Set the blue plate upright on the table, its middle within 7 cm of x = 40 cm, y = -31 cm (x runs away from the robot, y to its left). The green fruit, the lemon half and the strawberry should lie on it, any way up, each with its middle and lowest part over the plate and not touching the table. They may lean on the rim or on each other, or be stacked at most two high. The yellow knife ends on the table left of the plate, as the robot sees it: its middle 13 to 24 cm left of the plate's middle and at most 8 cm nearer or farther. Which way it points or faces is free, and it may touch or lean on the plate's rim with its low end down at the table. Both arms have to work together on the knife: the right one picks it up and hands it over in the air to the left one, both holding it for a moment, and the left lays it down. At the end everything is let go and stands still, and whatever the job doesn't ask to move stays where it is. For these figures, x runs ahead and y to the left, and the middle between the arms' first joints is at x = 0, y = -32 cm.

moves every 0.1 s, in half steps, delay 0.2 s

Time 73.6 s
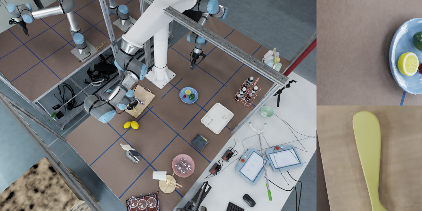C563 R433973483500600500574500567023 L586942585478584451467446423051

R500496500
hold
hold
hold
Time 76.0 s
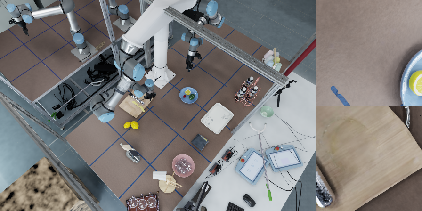C563 R476960502500600500594500534000 L576941580490591461521463409051

hold
hold
hold
hold
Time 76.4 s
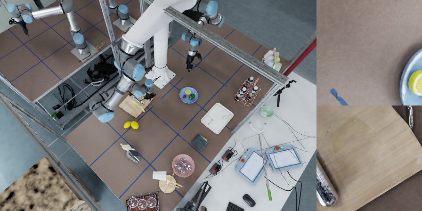C563 R476960502500600500594500534000 L576941580490591460519463409051

hold
R482508488500494500514
R464514477500486500510
R429526452500470500532
R399540433500458500532
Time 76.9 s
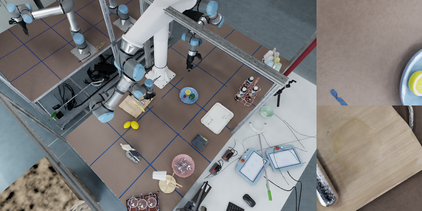C563 R475960502500600500593500535000 L576941580490591460519463409051

R383554421500452500540
R378566417500448500538
R401578433500458500531
R426584449500470500519
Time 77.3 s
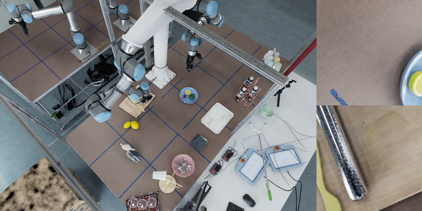C563 R462966493500600500585500553037 L576941580490591460520463409051

R454574468500482500509
R474564481500490500500
R486544488
R495528497
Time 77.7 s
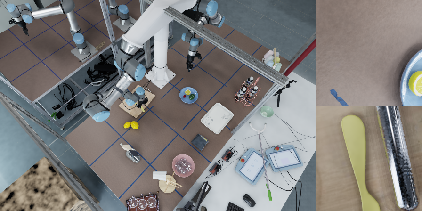C563 R455975488500600500579500561052 L576941580490591460520463409051

R499516498
R500510500
R500506500
hold
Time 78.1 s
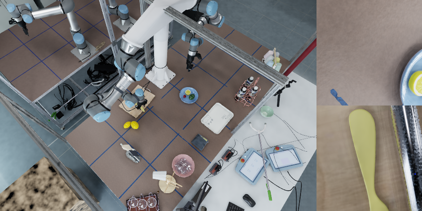C563 R454978488500600500579500562052 L576941580490591460520463409051

hold
hold
hold
hold
